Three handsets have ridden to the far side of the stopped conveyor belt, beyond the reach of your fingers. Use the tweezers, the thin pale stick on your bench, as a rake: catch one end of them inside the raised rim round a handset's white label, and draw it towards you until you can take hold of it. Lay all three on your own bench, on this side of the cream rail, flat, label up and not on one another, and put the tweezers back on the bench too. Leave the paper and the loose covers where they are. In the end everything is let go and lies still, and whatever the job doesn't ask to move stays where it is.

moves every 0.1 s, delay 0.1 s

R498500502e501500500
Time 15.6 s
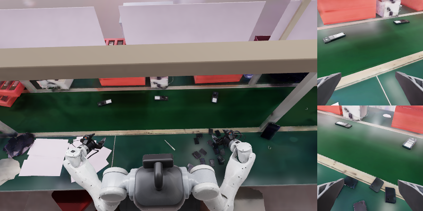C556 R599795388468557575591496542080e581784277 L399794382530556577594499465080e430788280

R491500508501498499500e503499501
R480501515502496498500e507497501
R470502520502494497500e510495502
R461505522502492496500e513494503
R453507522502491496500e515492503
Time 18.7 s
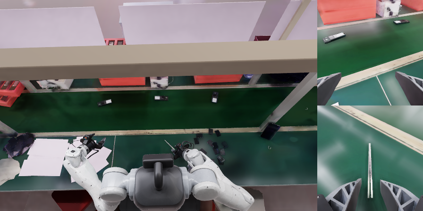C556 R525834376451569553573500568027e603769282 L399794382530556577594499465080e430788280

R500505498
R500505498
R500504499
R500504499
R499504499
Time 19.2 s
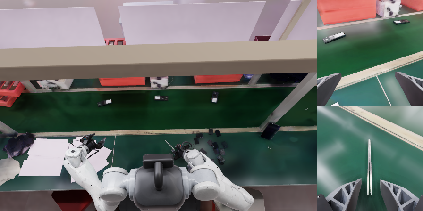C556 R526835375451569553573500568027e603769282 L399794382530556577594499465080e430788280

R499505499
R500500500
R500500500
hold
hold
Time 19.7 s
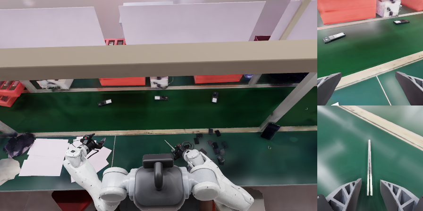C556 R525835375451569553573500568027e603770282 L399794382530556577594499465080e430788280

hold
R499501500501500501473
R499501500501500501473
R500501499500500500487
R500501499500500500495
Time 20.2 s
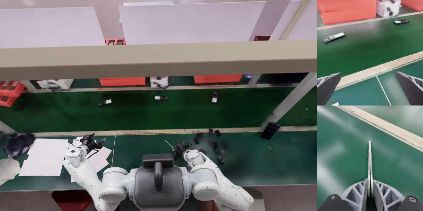C556 R525835376450569553573500568006e603769282 L399794382530556577594499465080e430788280

R500501499500500500495
R500500499500500500495
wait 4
R502494503501498498495
R503488505503496497495
R508476514508491493495
R513467521511487489495
R527467532516486485495
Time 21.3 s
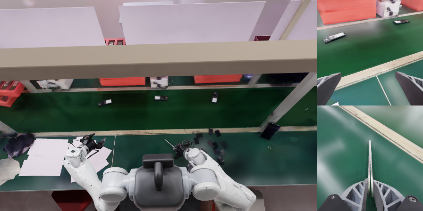C556 R528828379450569552564488576006e607764286 L399794382530556577594499465080e430788280

R538472539519486482495
R550482543519488479495
R556487547521489478495
R558488546520490476495
R557487545518491475495
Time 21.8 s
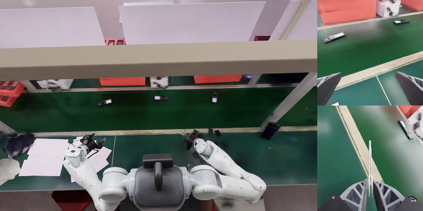C556 R551820400462564566533442575006e615752295 L399794382530556577594499465080e430788280

R554483545517491474495
R552482545516491472495
R549479545515492471495
R547476544514493471495
R543475544512493471495
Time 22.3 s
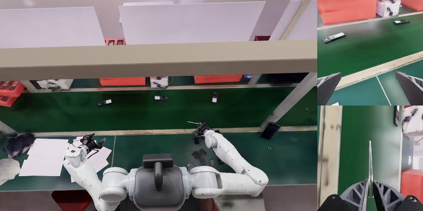C556 R577813421482559579484419557006e617748302 L399794382530556577594499465080e430788280

R541476543511493470495
R536475544509493469495
R534476543507494469495
R530476545506495469495
R529478544504496468495
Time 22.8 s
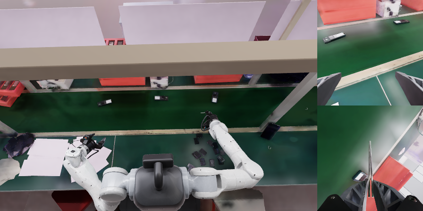C556 R598806441506553585432440542006e613751313 L399794382530556577594499465080e430788280

R524480546502496468495
R523482547500496468495
R517488546499497473495
R514494545498497477495
R506503540497496483495
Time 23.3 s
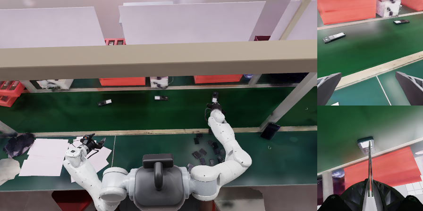C556 R611803461528546584408487537006e603754330 L399794382530556577594499465080e430788280

R502508536498496489495
R499510528499497494495
R498509522500498496495
R496505515
R496502509
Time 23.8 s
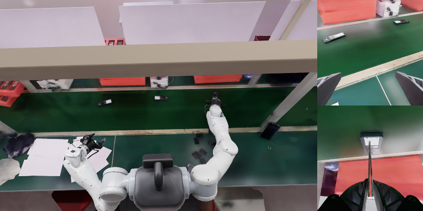C556 R613810473530545584406501533006e592755343 L399794382530556577594499465080e430788280

R497498505
R498497503
R499496502
R499496502
R499497502
R499497502
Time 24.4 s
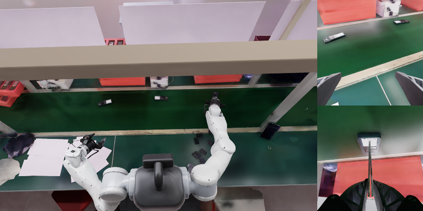C556 R613810474529545585406500533006e589756344 L399794382530556577594499465080e430788280

R499498501
hold
hold
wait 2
R501500501
R502501502
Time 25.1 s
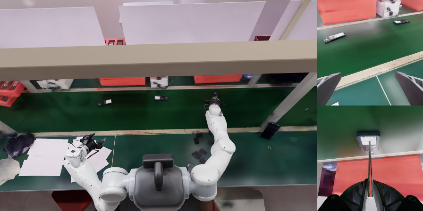C556 R613809474529544585405500533006e589755345 L399794382530556577594499465080e430788280

R501502502
R500503502
R500503502
R499503501
R499503501
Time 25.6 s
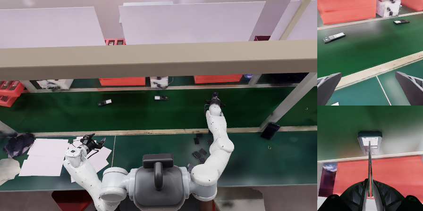C556 R613811475529544585406500533006e587755346 L399794382530556577594499465080e430788280

R499504500
R499504500
R499505500
R499505500
R500500500
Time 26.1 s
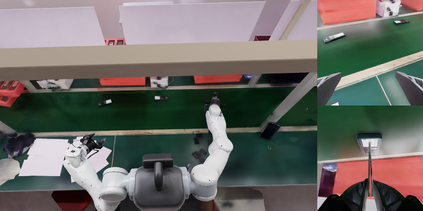C556 R613812475530543585406500533006e586756346 L399794382530556577594499465080e430788280

hold
hold
hold
hold
R501500498
R500500497
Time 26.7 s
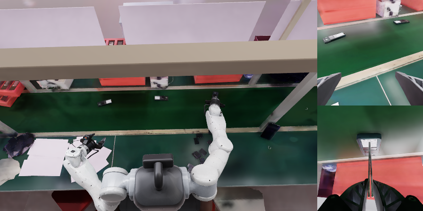C556 R613811475529544585405500532006e587756346 L399794382530556577594499465080e430788280

R499501493
R498501490
R498501486498500501495
R497501483497500501495
R497499480497500501495
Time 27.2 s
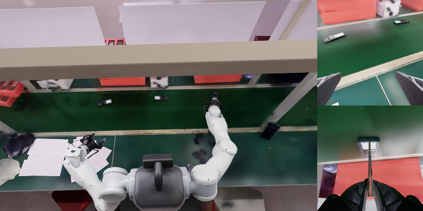C556 R611811470529546584405500533006e593756340 L399794382530556577594499465080e430788280

R496501476497500501495
R496501473496499501495
R496502472496499501495
R497501471496500500495
R495501471496499500495
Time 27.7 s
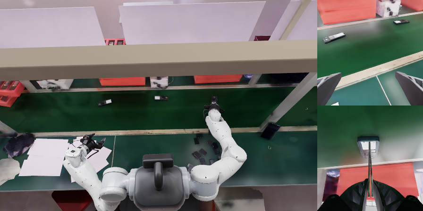C556 R608810458527552581405500532006e603754331 L399794382530556577594499465080e430788280

R494501471496498501495
R495501471496499501495
R495501471496499501495
R494502471495498501495
R496502473495499500495
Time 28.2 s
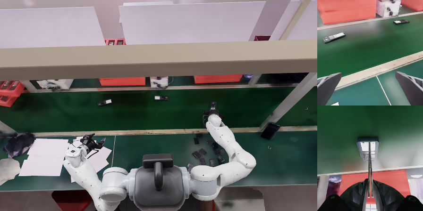C556 R604810444524558578404499529006e611750321 L399794382530556577594499465080e430788280

R496501475496499500495
R496501481
R498501485498499500495
R499501492
R501501497
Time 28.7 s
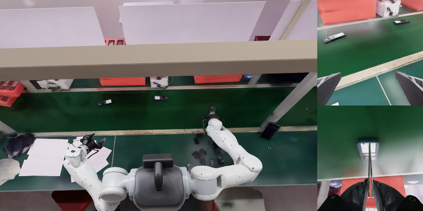C556 R602810436522561576404500528006e614746316 L399794382530556577594499465080e430788280

hold
hold
R500496500
R500492500
R499482495502500505495
R497474489504500510495
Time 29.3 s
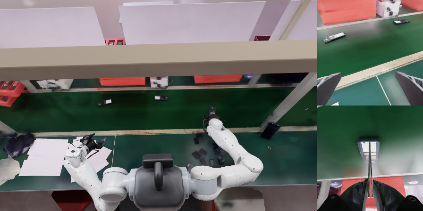C556 R601807435520562576404496528006e616743314 L399794382530556577594499465080e430788280

R495476476505505519495
R491482466505509527495
R487493459502512533495
R484501456500515537495
R480509457498518539495
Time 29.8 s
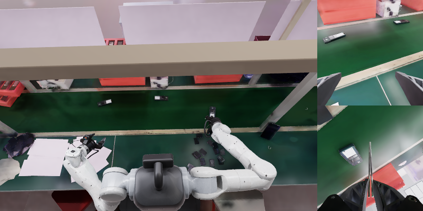C556 R593799420499560580428444542006e621729303 L399794382530556577594499465080e430788280

R477514459496520540495
R470518463493523540495
R465520465491525540495
R453521468491526540495
R448523469490528539495
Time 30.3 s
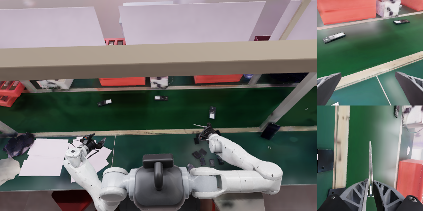C556 R577807401487564576510425565006e622725300 L399794382530556577594499465080e430788280

R436522471490530537495
R429521472490531536495
R417517474491529535495
R415516475490529533495
R408511477492528531495
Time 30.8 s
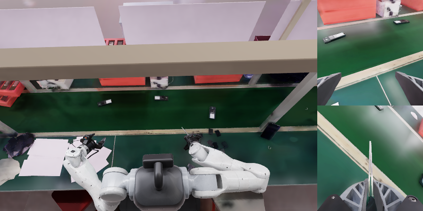C556 R546816389491568573582463544006e613750303 L399794382530556577594499465080e430788280

R405508477492527529495
R409509479493523526495
R418509481494521522495
R440516483496515514495
R456522485498509508495
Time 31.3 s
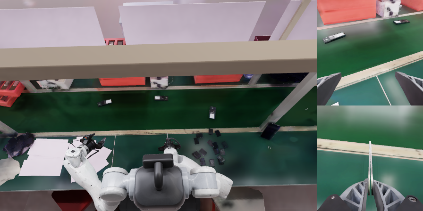C556 R509822380495572569600500507006e584785301 L399794382530556577594499465080e430788280

R478526489498505501495e470513481
R488525491e479509481
R494521492
R498516496
R499510499
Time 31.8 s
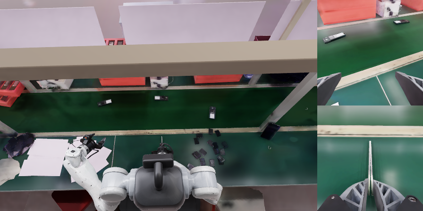C556 R503833376498574568600501502006e573790295 L399794382530556577594499465080e430788280

R499506500e494502491
R500504500e494502491
R498502497
R498501497
R499501498
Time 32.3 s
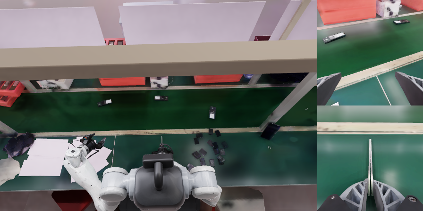C556 R504835376498573568600501502006e571790293 L399794382530556577594499465080e430788280

hold
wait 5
R499499500500500499540
R499499500500500499540
R500493501501500500540
R501488502501500500537
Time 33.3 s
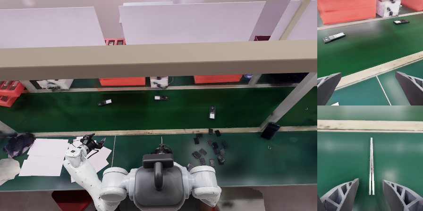C556 R503834376498574568600501503049e571791293 L399794382530556577594499465080e430788280

R508481505500501500523e494501490
R513475508500502500509e493501488
R526479516500503501500
R539486525500503500500
R555492533502504498500
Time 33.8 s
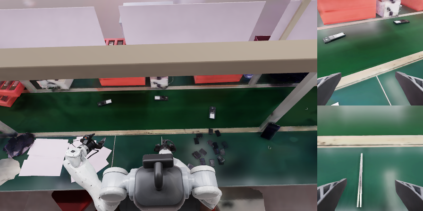C556 R513825382499574567600501500071e573790291 L399794382530556577594499465080e430788280

R560495537502505499500e526490505
R565497539501505498500e526489507
R564498538501505498500
R565497539501505498500
R565497539501505498500
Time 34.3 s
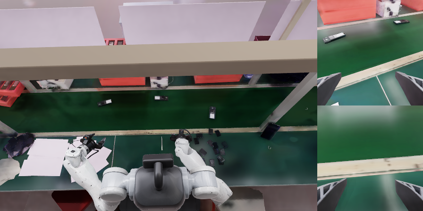C556 R543824401504573568600502492071e585784296 L399794382530556577594499465080e430788280

R565496539502505498500
R565496539501505498500
R565496539501505498500
R565495540502505498500e520481524
R565494540501506498500e518480526
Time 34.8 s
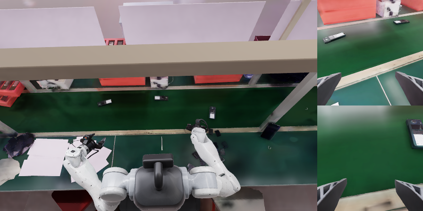C556 R573825421509572568599502485071e595777305 L399794382530556577594499465080e430788280

R567492541501506498500
R563492542502505499500
R561494541502505498500
R548497538502504498500
R535499535501503499500
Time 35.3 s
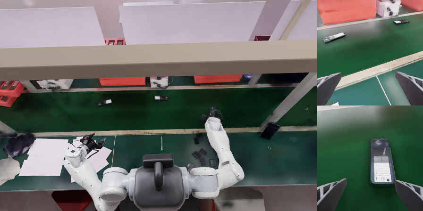C556 R602825440516572568597500477071e598770318 L399794382530556577594499465080e430788280

R518500526
R507498519
R501498510
R500498504
R500497502
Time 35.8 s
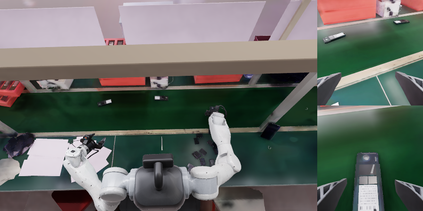C556 R607826447516572568597501476071e596767326 L399794382530556577594499465080e430788280

R500498502
R500498502
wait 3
R501503502
R501506504
R500511507501498500500
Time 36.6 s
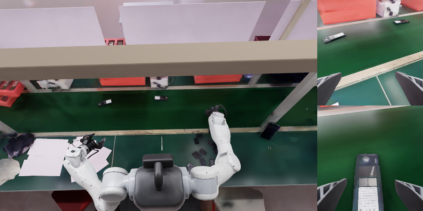C556 R608827448517571568597500476071e595767328 L399794382530556577594499465080e430788280

R499514510
R501516509500499500500
R500514510
R500509507
R499504504
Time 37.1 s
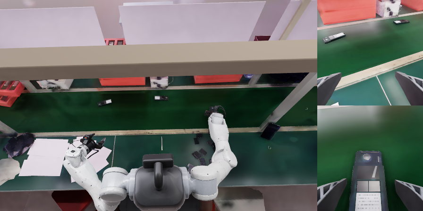C556 R608835452515571569598500478071e592767332 L399794382530556577594499465080e430788280

R499501502
hold
hold
hold
R499499501500499500466
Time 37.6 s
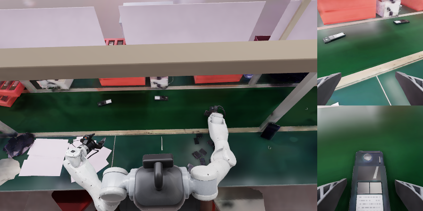C556 R608835452515571569598500478071e591767333 L399794382530556577594499465080e430788280

R499499500500499500466
R501500500500500500479
R501500500500500500489
R501500500500500500489
R500500500500500500489
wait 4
R500494498
R500489497
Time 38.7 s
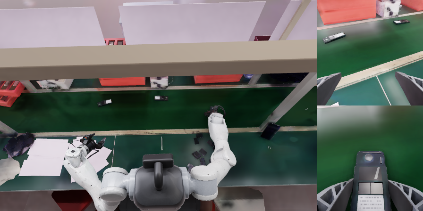C556 R607834452515571569598500479049e592767332 L399794382530556577594499465080e430788280

R496481490
R491475484499499500490
R478480472500496500490
R469488462500496500490
R457501451498495499490
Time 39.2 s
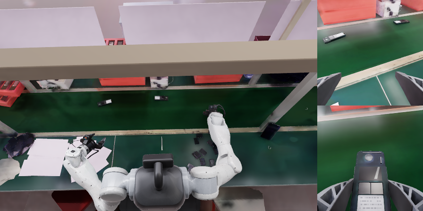C556 R599822443512570570598501482049e598768321 L399794382530556577594499465080e430788280

R450506447498493499490
R446509444498493500490
R448508444499494500490
R447508445499493501490
R447507445498493501490
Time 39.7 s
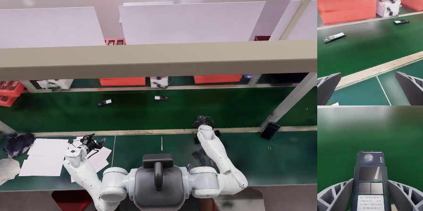C556 R573822418505570571600500493049e601772302 L399794382530556577594499465080e430788280

R447506446498494500490
R446505446499494500490
R450508449499494501490
R457511452498495501490
R472518462498497501490
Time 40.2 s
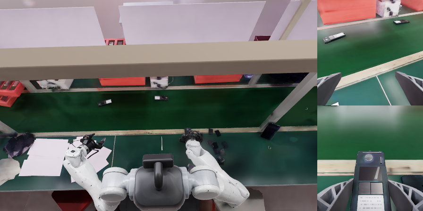C556 R549825392499571571600499502049e600773289 L399794382530556577594499465080e430788280

R482523470
R493524479
R497522486
R500514494
R500508497
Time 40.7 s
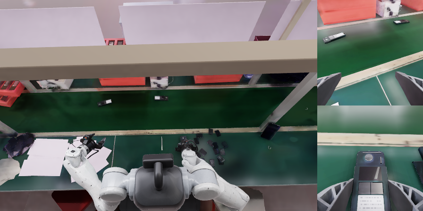C556 R544834383497571570600500504049e599773284 L399794382530556577594499465080e430788280

R500503499
R499502499
hold
hold
hold
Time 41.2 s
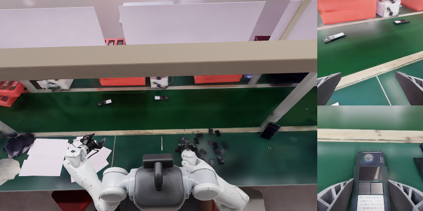C556 R544835383497571570600500504049e599773284 L399794382530556577594499465080e430788280

hold
R500500500500499500524
R500499499500499500524
R501495499500500500516
R501491500
R503481500
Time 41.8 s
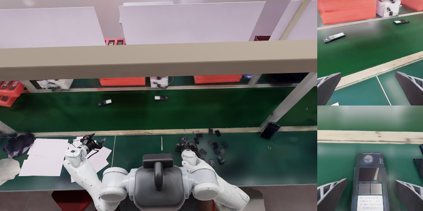C556 R544833383497571570600501504071e601772283 L399794382530556577594499465080e430788280

R506472500
R516466500
R526464499
R533469498
R534475497
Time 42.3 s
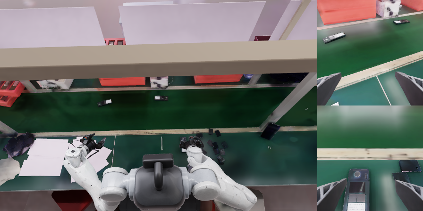C556 R554816385496570571600502503071e607764282 L399794382530556577594499465080e430788280

R525485496
R516493494
R506499496
R501502497
R499501498
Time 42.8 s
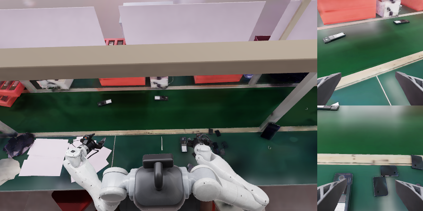C556 R562811384497571570600500504071e614753280 L399794382530556577594499465080e430788280

hold
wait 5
L501500501e500500500
L502499504501500500500e500500501
L506498509502501501500e500500502
L509498514503502501500e500500503
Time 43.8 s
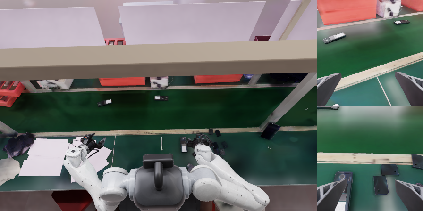C556 R562811384497571570600501504071e614753280 L399794384529555578594500465080e430788280

L513496519504502501500e500501504
L515496522505502501500e500501505
L519494525506502501500e500501505
L522493528507502501500e500501506
L526492530507503501500e499501507
